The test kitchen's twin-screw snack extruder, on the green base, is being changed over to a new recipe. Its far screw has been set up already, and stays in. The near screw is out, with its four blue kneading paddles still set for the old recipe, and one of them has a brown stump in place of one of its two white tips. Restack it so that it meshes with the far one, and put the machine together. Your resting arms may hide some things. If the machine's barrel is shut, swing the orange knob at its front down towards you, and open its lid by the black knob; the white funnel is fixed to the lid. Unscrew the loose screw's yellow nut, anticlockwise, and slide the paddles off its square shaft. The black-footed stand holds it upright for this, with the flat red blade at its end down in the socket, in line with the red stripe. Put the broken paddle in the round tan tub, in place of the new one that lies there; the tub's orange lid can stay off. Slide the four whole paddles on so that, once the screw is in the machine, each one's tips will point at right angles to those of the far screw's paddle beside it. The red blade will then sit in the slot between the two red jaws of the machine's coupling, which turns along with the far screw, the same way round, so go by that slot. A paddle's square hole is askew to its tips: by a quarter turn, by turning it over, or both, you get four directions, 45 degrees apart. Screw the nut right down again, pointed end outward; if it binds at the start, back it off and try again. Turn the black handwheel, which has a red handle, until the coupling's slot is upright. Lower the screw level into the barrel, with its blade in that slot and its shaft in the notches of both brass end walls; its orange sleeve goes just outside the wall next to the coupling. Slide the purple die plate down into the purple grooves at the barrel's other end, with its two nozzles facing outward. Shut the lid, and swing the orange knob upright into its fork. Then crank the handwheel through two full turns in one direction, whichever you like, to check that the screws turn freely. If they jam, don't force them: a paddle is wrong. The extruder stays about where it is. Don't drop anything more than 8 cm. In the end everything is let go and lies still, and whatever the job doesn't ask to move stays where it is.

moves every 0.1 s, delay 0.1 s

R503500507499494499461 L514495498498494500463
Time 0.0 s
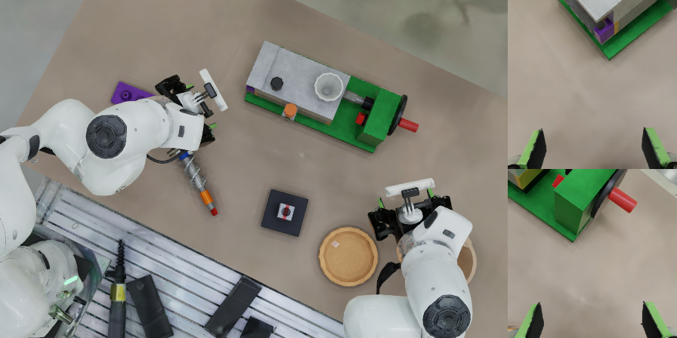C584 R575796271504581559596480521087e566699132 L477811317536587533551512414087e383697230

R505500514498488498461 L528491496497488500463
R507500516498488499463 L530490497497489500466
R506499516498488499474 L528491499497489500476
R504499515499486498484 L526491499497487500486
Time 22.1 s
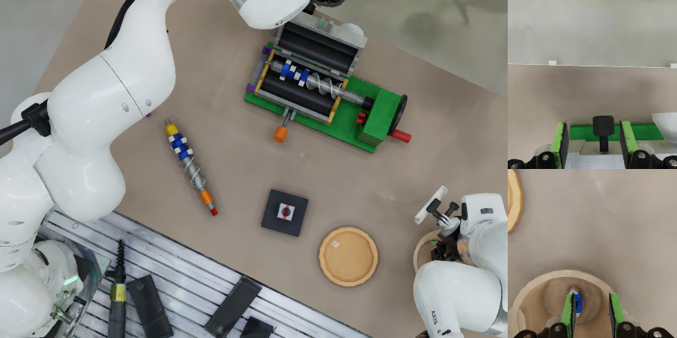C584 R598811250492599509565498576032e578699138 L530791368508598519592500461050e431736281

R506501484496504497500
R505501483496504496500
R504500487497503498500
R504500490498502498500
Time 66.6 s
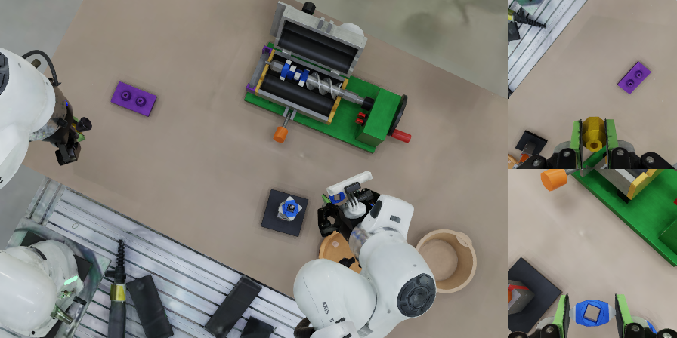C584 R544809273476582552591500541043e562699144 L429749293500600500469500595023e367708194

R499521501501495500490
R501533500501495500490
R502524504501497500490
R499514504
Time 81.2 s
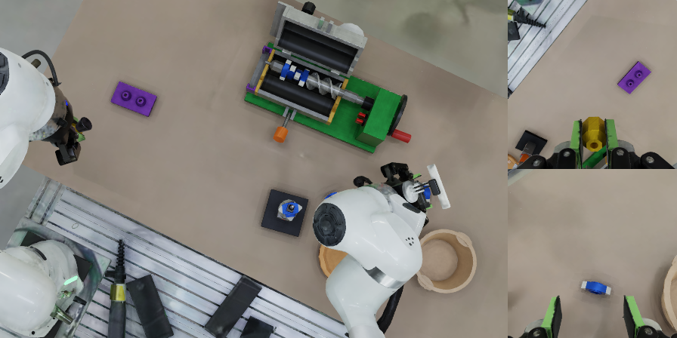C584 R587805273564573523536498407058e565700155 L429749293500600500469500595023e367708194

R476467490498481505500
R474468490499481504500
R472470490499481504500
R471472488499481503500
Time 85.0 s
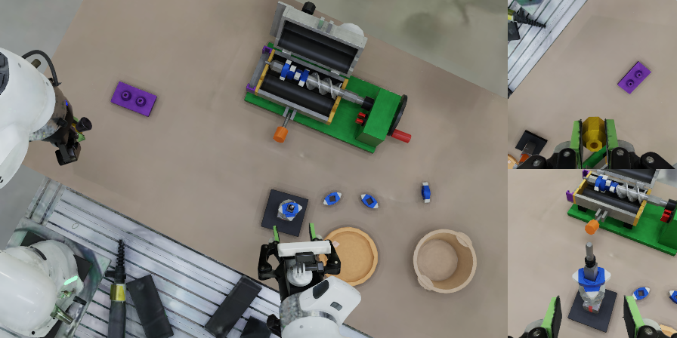C584 R520779256494567574600500508058e573704111 L429749293500600500469500595023e367708194

R499508511
R498505507
R499506508
R499505507
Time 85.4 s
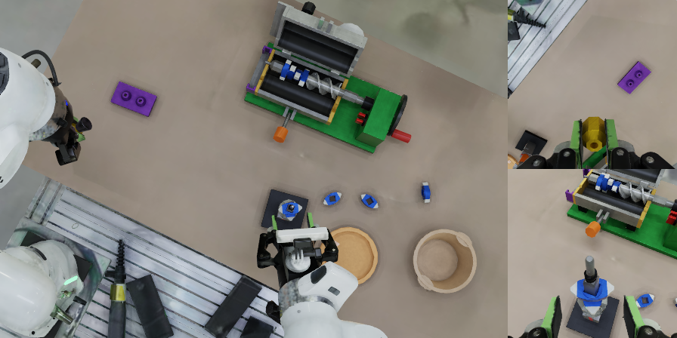C584 R520782260494567574600500508058e569702117 L429749293500600500469500595023e367708194

R499504505
R499504504
R500505506
R499505506
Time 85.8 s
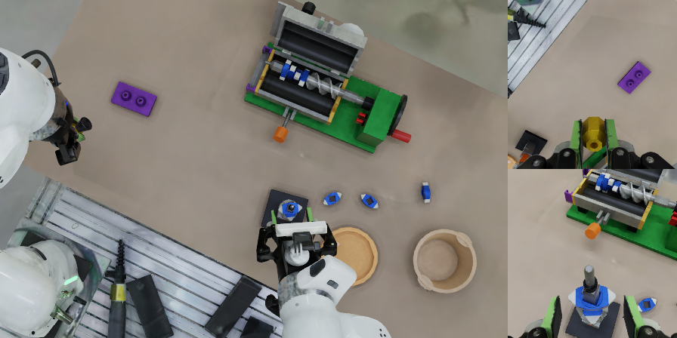C584 R519784263494567574600500508058e566701121 L429749293500600500469500595023e367708194

R499503504
R500501502500499500460
R500500500500499500460
R500500500500499500460
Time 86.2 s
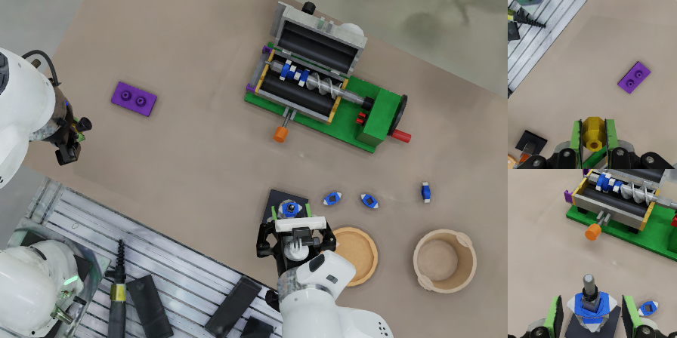C584 R519785264493567574600500509050e565700123 L429749293500600500469500595023e367708194

R499500499500500500460
R500500499500500500460
R500500499500500500460
R500489500500500500460
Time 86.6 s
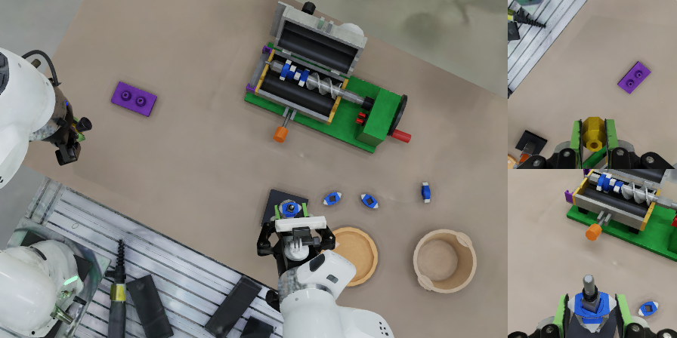C584 R519785264493567574600500509043e566700123 L429749293500600500469500595023e367708194

R500478500
R501464500
R501461498
R501460499
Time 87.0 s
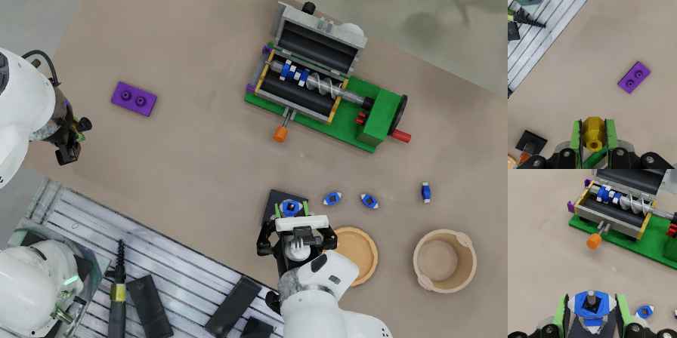C584 R519775264493567574600500509043e571701120 L429749293500600500469500595023e367708194

R500461499
R492468499493500499490
R484474498487500499490
R472489499482499499490
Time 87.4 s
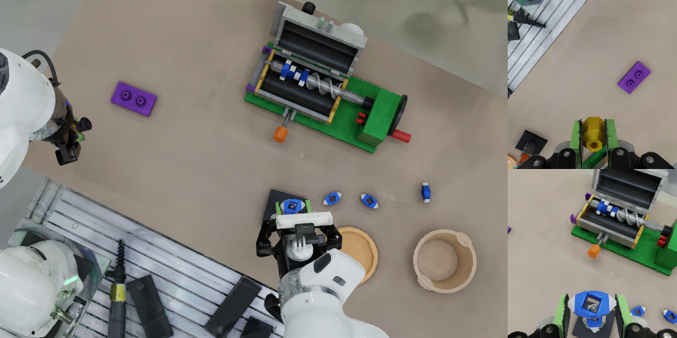C584 R518761264494571570600500509043e577702118 L429749293500600500469500595023e367708194

R469501502481500498490
R472518502480500498490
R476522501480500498490
R483527500480499499490
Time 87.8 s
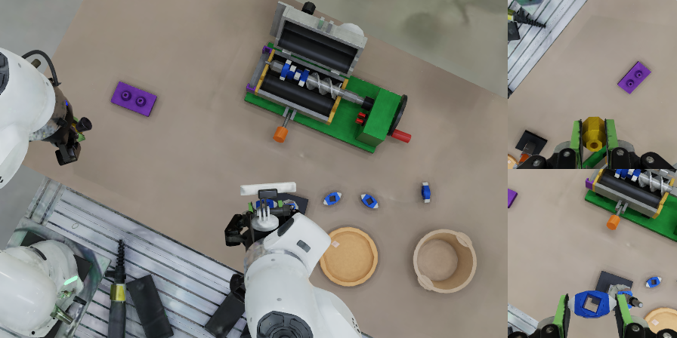C584 R506764263496587548600500508043e574699133 L429749293500600500469500595023e367708194

R485528500481499499490
R487529500481500499490
R488530499481500498490
R489530500480500498490
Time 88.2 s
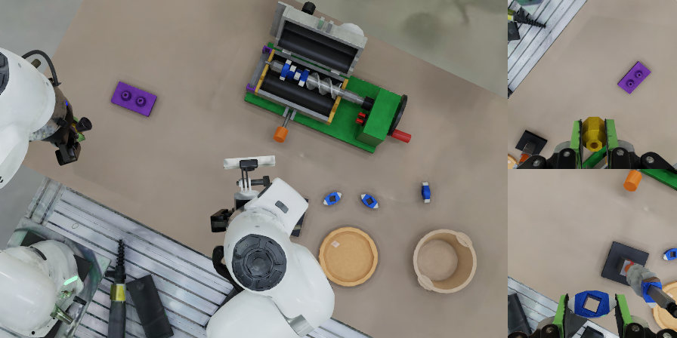C584 R501777263498597522600500509043e565699148 L429749293500600500469500595023e367708194

R489530501480500499490
R491529501480499499490
R492530500481499499490
R493530500481500499490
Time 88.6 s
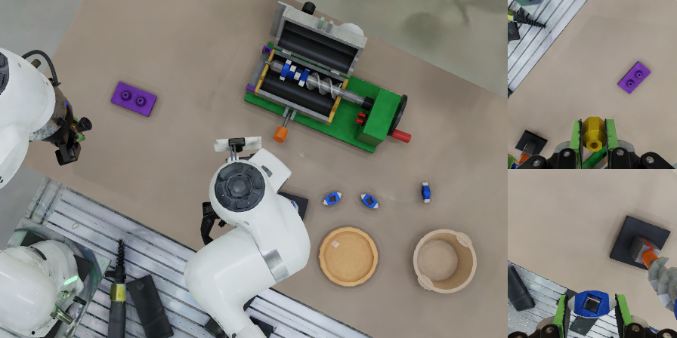C584 R497791262501600494600500509043e555703164 L429749293500600500469500595023e367708194

R492530500481500499490
R493530501480500499490
R493530501480500499490
R493530501480500499490
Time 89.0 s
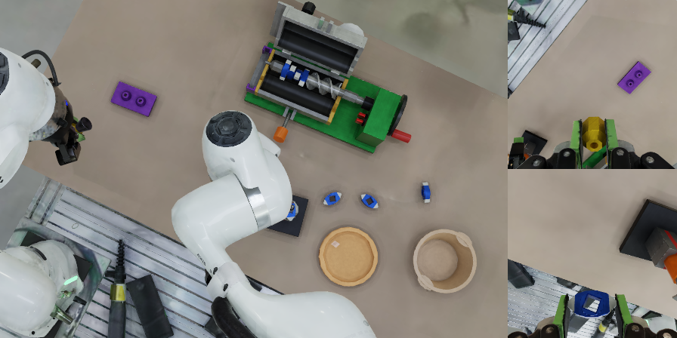C584 R495805261503594466600500509043e546713181 L429749293500600500469500595023e367708194

R494529501481500499490
R494527501482500499490
R495524501484500499490
R495516502488500500490
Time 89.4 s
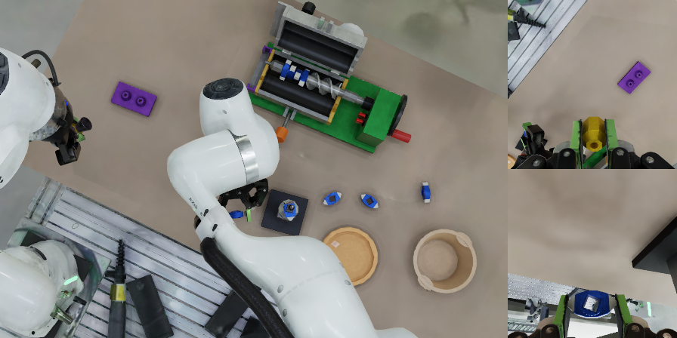C584 R493818261505581442600500509043e539729198 L429749293500600500469500595023e367708194

R496511502493500500490
R498508501497500500490
R499510500
R499510500498500500490
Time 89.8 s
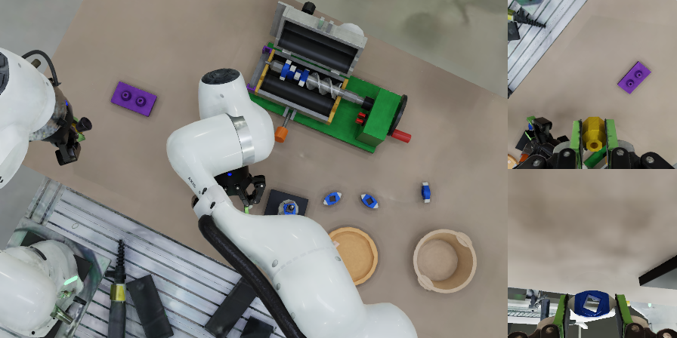C584 R492824261506575435600500509043e537739205 L429749293500600500469500595023e367708194

R499508500
R499504501
R499503501
R499504501
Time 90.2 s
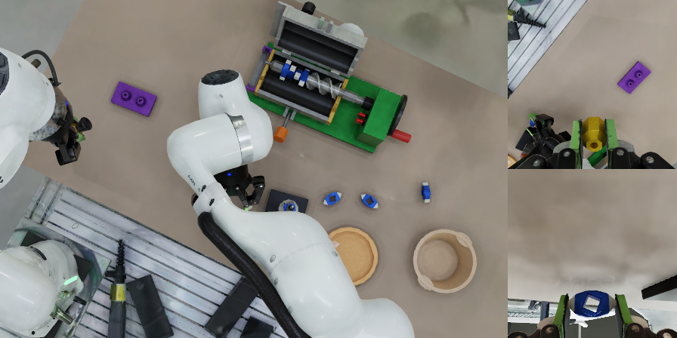C584 R492828261507574433600499509043e537742206 L429749293500600500469500595023e367708194

R499507500
R500506500
R500502501
hold
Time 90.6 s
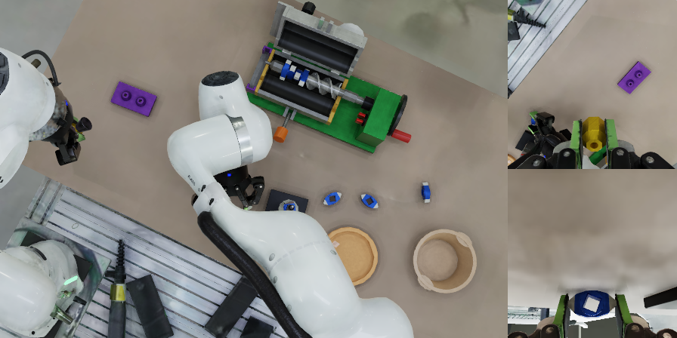C584 R492830261506574433600499509043e537742207 L429749293500600500469500595023e367708194

hold
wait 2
R500500500500500501516
R500500500500500500516
R500500500500500500516
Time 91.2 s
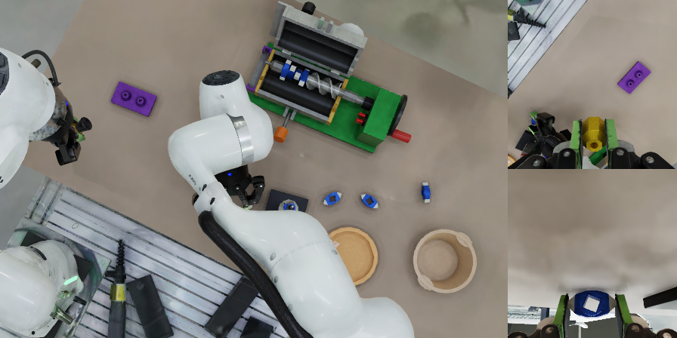C584 R492830261506574433600500509046e537742207 L429749293500600500469500595023e367708194

R499499500500500500509
R499483502
R499467504502500500500
R500453497509500501479
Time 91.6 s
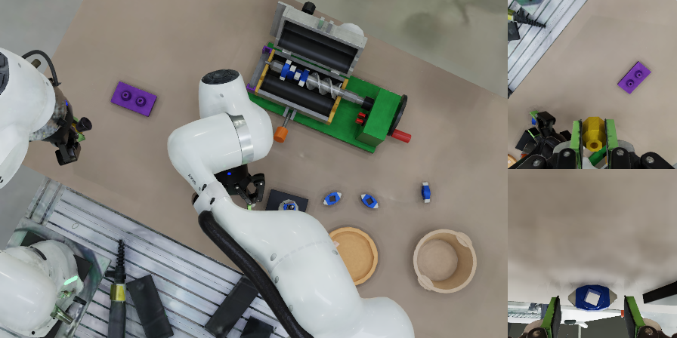C584 R492826262506575434600500509058e538740205 L429749293500600500469500595023e367708194

R501451487515500501479
R501452477519500501483
R501454477520500502493
R503456480520500502500
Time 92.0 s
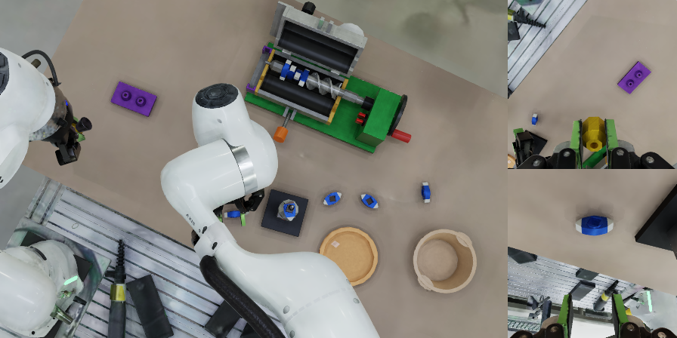C584 R491805257505588452600500509038e543720189 L429749293500600500469500595023e367708194

R506456480519501502500
R506454479519501501500
R507454479520500502500
R510455480520500502500
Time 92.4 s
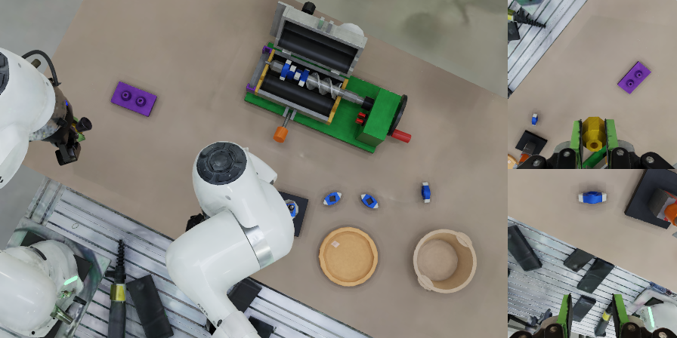C584 R493785250502598478600500509038e554703164 L429749293500600500469500595023e367708194

R512456480520500502500
R519458482519500501500
R523459484520501502500
R531479496518501502500
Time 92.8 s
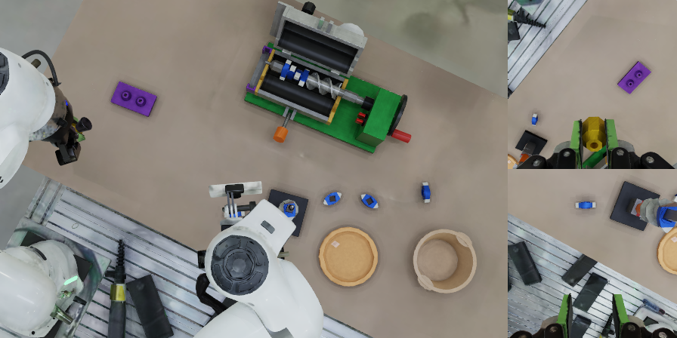C584 R498765243499600507600500509038e567698141 L429749293500600500469500595023e367708194

R535497506516500502500
R530510513512500501500
R521514517512500501500
R517518517513500501500
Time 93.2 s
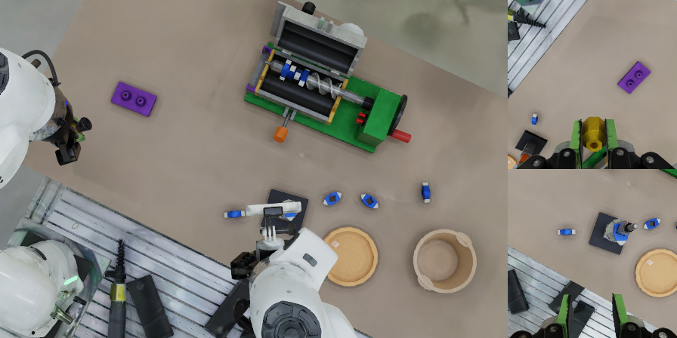C584 R511762245497596529600500509038e577700126 L429749293500600500469500595023e367708194

R517524519512500501500
R512516512508500501500
R507509510506500501500
R505509510506500501500
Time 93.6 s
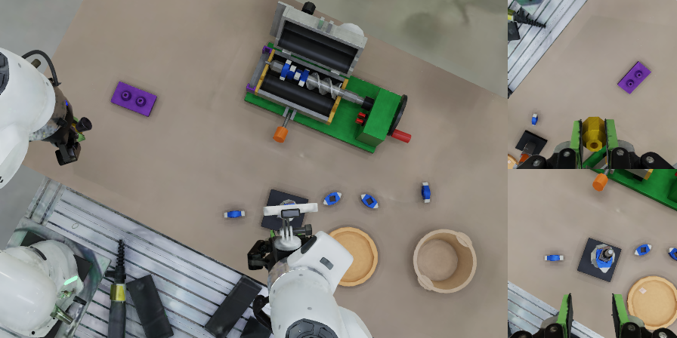C584 R516769252496591542600500509038e578701122 L429749293500600500469500595023e367708194

R507514511506500501500
R506511509505500501500
R504507507504500501500
R504506506504501500500
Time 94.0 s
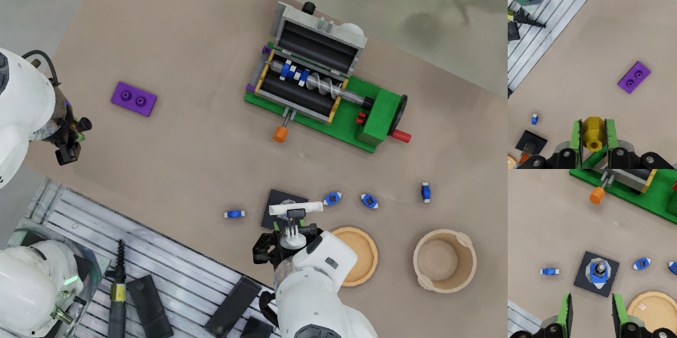C584 R518773256495587549600500510038e578701121 L429749293500600500469500595023e367708194

R503506505503501500500
R503506505503500500500
R502505505503500501500
R503506505
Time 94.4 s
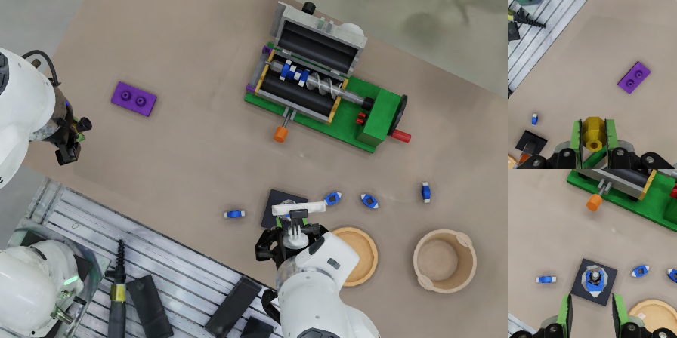C584 R519775258495585553600500509038e577701121 L429749293500600500469500595023e367708194

R502504503
R501501502
hold
hold
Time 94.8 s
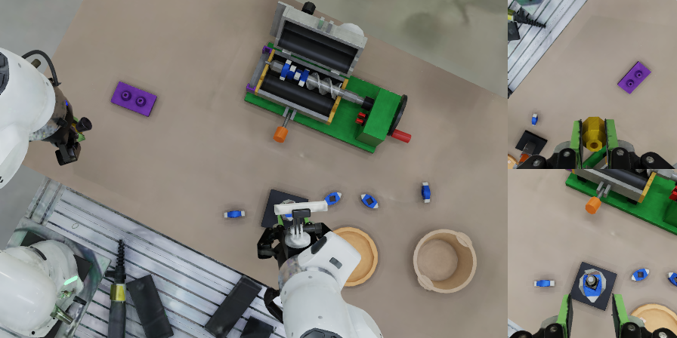C584 R520776259495584554600500509038e577701122 L429749293500600500469500595023e367708194

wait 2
R500509506
R499516510
R498515510501500500500
R499511508
R500507505
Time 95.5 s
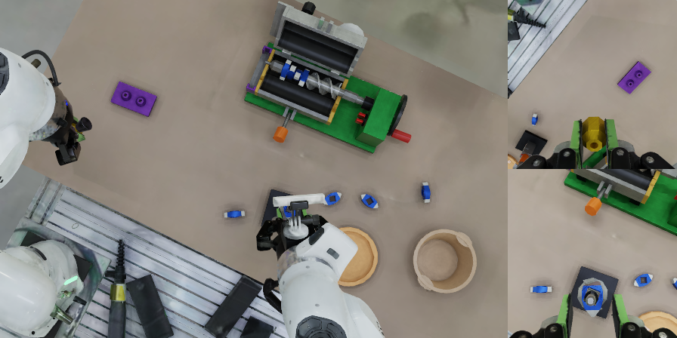C584 R519781262495584554600500509038e574700126 L429749293500600500469500595023e367708194

R500509506
R499507505
R499504504
R499504504
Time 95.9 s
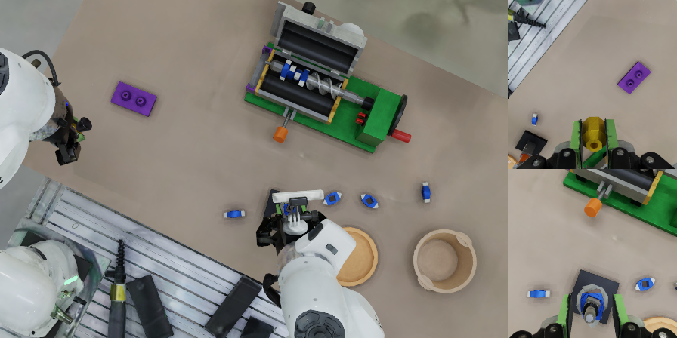C584 R519784264495584554600500509038e573699129 L429749293500600500469500595023e367708194

R499506505
R499507505
R500504503
R500501501501500500462
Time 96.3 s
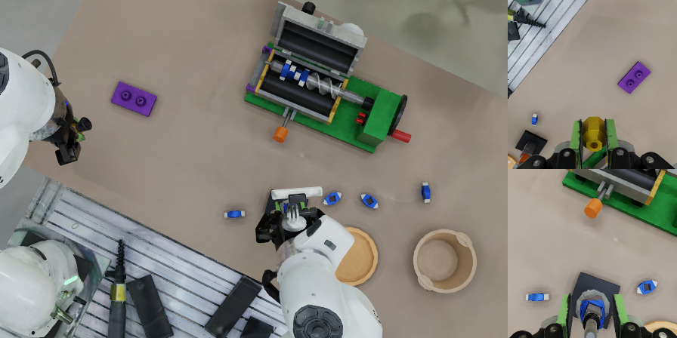C584 R519787265495584554600500509038e572699131 L429749293500600500469500595023e367708194

R500500500501500500462
R500500500500500501465
R501500500500500501475
R500500500500500500479
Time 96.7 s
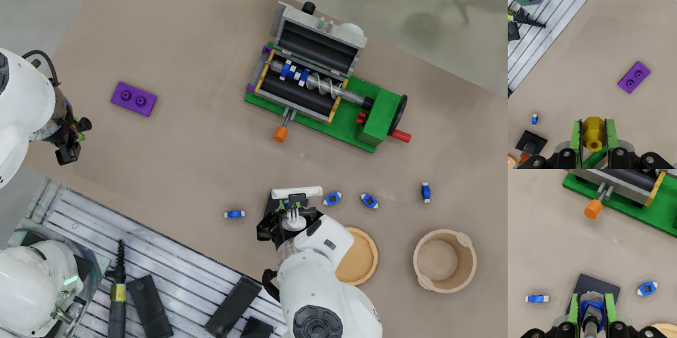C584 R519787266495583555600500509022e572699131 L429749293500600500469500595023e367708194

R499500499500500500479
R500500499500500500479
hold
hold
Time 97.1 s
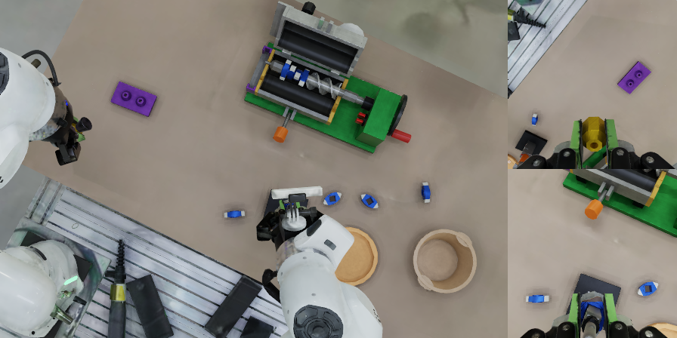C584 R519787266495583555600500509022e572699131 L429749293500600500469500595023e367708194

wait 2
R500489500
R500479500
R500466500
R500463499
R500462500
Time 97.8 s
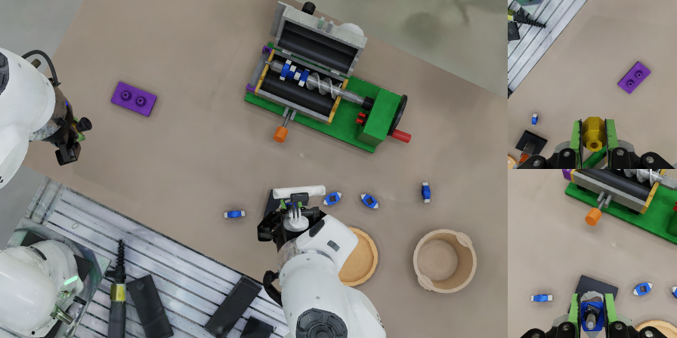C584 R519777265495583555600500509022e574699128 L429749293500600500469500595023e367708194

R499462500
R503465499499501500490
R507468498
R520485494497503501490
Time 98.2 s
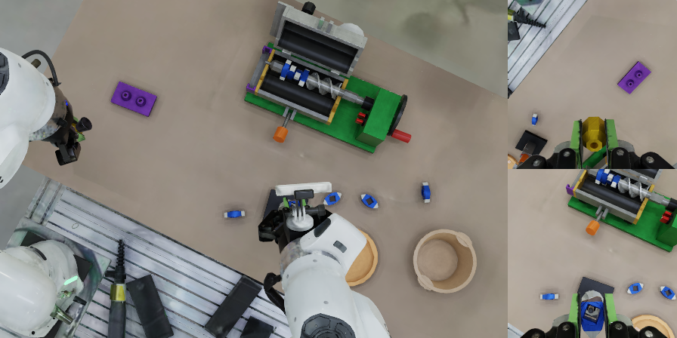C584 R520762265495583555600500509022e576700124 L429749293500600500469500595023e367708194

R530499490495504502490
R535507489495504502490
R533506490496504501490
R532508489496505501490
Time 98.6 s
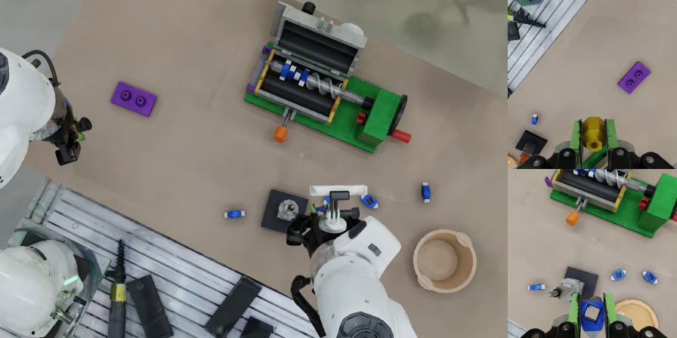C584 R532761261496587550600503503022e580702119 L429749293500600500469500595023e367708194

R532509490496505501490
R533510490496504502490e500504487
R532511490495504501490e498504488
R532512491496505501490
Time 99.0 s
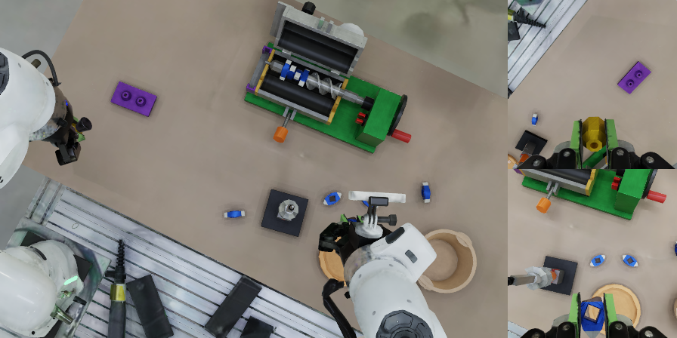C584 R546765257498590544600505495022e582704114 L429749293500600500469500595023e367708194

R530513491496505501490
R531515490496505501490
R532516490496505501490
R530516492496505500490
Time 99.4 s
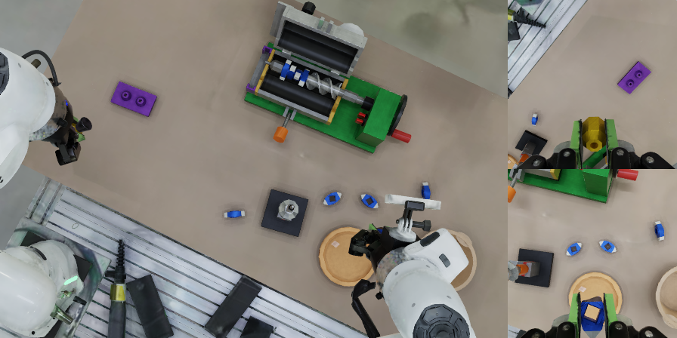C584 R559772253499592538599506487022e582705111 L429749293500600500469500595023e367708194

R529517491496504500490
R529518492496504500490
R529519492496505500490
R529520492496505500490
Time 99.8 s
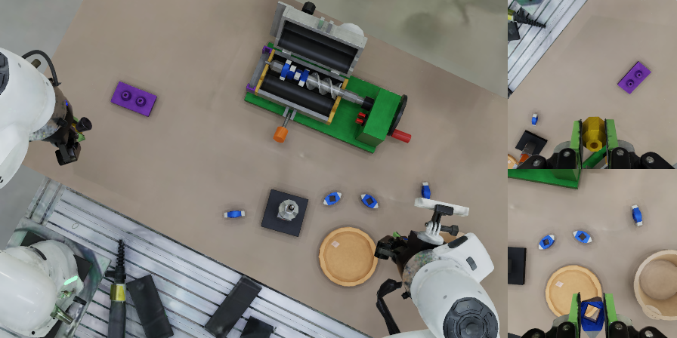C584 R571779249501595532598506480022e581705110 L429749293500600500469500595023e367708194

R528521493496505500490
R528523494496505500490
R526524495496505499490
R525525494497505499490
